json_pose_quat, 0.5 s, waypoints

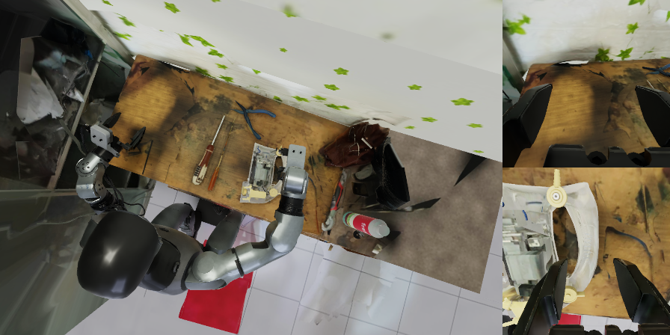R 307 -268 90, 15 2 -99, 12 -99 0, 45. L 292 229 166, 94 -20 -28, -20 -98 3, 82. Camera 229 -167 940, 7 2 -100, 32 -95 0
{"right": {"position": [0.307, -0.268, 0.090], "rotation": [0.007, -0.995, -0.058, -0.078], "gripper": 0.045}, "left": {"position": [0.292, 0.229, 0.166], "rotation": [0.073, 0.797, -0.070, 0.595], "gripper": 0.082}}

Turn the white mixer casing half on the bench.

{"right": {"position": [0.319, -0.264, 0.028], "gripper": 0.044}}
